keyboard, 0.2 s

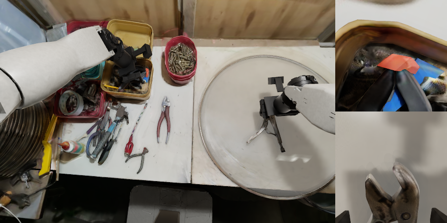R 336 723 208, 0 100 1, 100 0 7, 64. L -169 696 379, 29 96 2, 25 -6 -97, 85. Base. Camera 777, -6 96 29, 100 7 0

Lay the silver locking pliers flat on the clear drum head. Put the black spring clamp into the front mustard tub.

R> a9 r27 w1 j1 x4 L> r1 w1 z5
